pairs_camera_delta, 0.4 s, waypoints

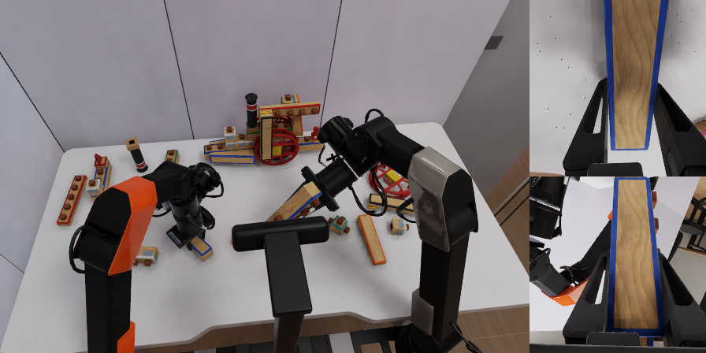R 57 72 757, -77 62 15, 58 78 -22, 31. L -172 164 909, -1 63 78, 72 -54 44, 31. Camera 830, 0 -62 -78

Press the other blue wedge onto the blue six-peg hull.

R: position x=+0 y=+0 z=+0 grip=-31 | L: position x=+2 y=-19 z=-22 rotation rx=+0.6 ry=+0.2 rz=-0.2 grip=-31
